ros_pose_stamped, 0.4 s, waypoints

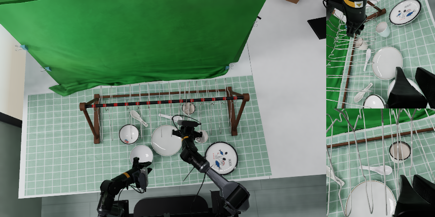R 401 -92 193, 66 -6 -75, -14 -99 -4, 14. L 208 105 244, 36 -69 -63, -87 0 -49, 25. Camera 165 41 1524, 24 -2 -97, -7 -100 0
right_pose: {position: {x: 0.4012, y: -0.0920, z: 0.1927}, orientation: {x: 0.931, y: -0.073, z: 0.356, w: 0.007}}
right_gripper: {position: 0.0141}
left_pose: {position: {x: 0.2085, y: 0.1054, z: 0.2445}, orientation: {x: 0.570, y: -0.701, z: 0.420, w: 0.086}}
left_gripper: {position: 0.0255}

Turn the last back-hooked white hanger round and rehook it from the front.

right_pose: {position: {x: 0.3927, y: -0.0541, z: 0.1978}, orientation: {x: 0.917, y: -0.061, z: 0.394, w: 0.020}}
right_gripper: {position: 0.0147}
left_pose: {position: {x: 0.2094, y: 0.1055, z: 0.2437}, orientation: {x: 0.573, y: -0.697, z: 0.422, w: 0.088}}
left_gripper: {position: 0.0265}
